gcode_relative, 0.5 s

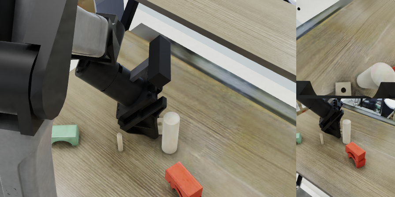R 324 85 14, 44 -58 -69, -77 -63 4, 40. Camera -18 -200 621, 49 42 -76, 65 -76 0

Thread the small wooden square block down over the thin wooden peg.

G91 G1 X-5.4 Y-4.8 Z-11.9 A-0.9 B1.3 C0.1 S40.0
